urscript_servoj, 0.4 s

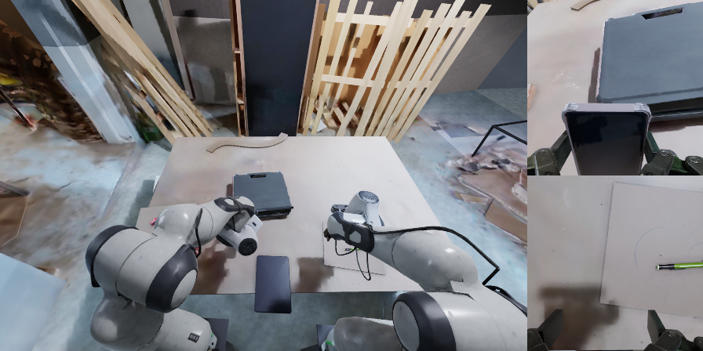R joints -3 -15 0 -155 3 139 -6, 394 -311 173, 0 3 -100, 2 -100 -3, 88. L joints -11 0 -10 -150 108 152 -125, 490 171 156, 70 21 -68, 13 -98 -17, 76. Camera -58 35 1109, 67 2 -74, 5 -100 2
servoj([-0.0502, -0.2679, 0.0072, -2.7122, 0.0480, 2.4275, -0.0970]) # right
rq_move(0) # right
servoj([-0.1943, -0.0028, -0.1778, -2.6182, 1.8800, 2.6511, -2.1873]) # left
rq_move(34) # left

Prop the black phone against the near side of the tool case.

servoj([-0.0694, -0.2548, 0.0059, -2.6774, 0.0058, 2.4059, -0.0824]) # right
servoj([-0.2103, 0.0766, -0.2220, -2.5696, 2.1154, 2.5108, -2.5288]) # left
rq_move(152) # left
